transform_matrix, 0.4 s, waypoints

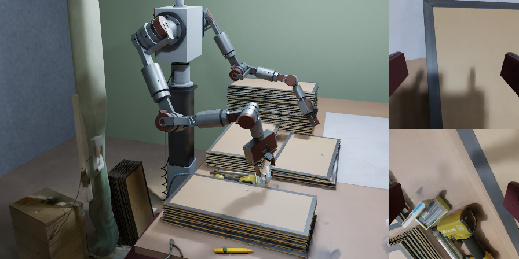R 529 -411 173, 22 23 -95, -57 -76 -32, 83. L 734 383 137, 54 -27 -80, -24 -96 16, 83. Base. Camera 676 -2000 925, -27 90 -34, 96 29 0
right matrix: 0.793 -0.567 0.221 0.529 -0.608 -0.760 0.230 -0.411 0.038 -0.317 -0.948 0.173; gripper: 0.083
left matrix: 0.809 -0.242 0.535 0.734 -0.110 -0.958 -0.266 0.383 0.577 0.156 -0.802 0.137; gripper: 0.083
base: 0.000 0.000 0.000

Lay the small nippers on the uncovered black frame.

right matrix: 0.687 -0.705 0.176 0.406 -0.727 -0.672 0.143 -0.565 0.018 -0.226 -0.974 0.256; gripper: 0.084
left matrix: 0.809 -0.242 0.536 0.734 -0.110 -0.958 -0.266 0.383 0.578 0.156 -0.801 0.137; gripper: 0.084
base: 0.000 0.000 -0.003
